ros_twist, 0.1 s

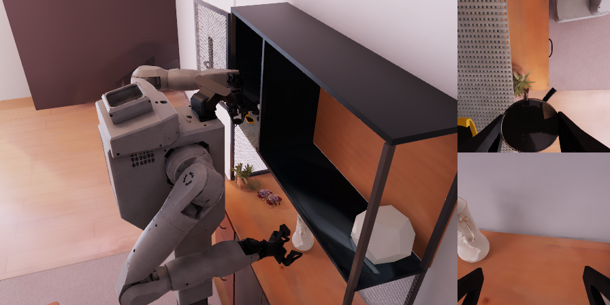R 366 -238 303, 93 2 -36, 2 -100 0, 89. L 430 422 521, -2 -14 -99, -99 15 0, 48. Base. Head 17 58. Camera -326 -1144 1521, 34 75 -56, 91 -41 0

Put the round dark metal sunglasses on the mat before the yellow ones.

right_twist: {linear: {x: 0.000, y: 0.000, z: 0.000}, angular: {x: 0.00, y: 0.00, z: 0.00}}
right_gripper: {position: 0.089}
left_twist: {linear: {x: -0.007, y: 0.013, z: 0.014}, angular: {x: -0.05, y: 0.09, z: -0.13}}
left_gripper: {position: 0.044}
cmd_vel: {linear: {x: 0.000, y: 0.000}, angular: {z: 0.00}}
head: {pan: 0.00, tilt: 0.00}
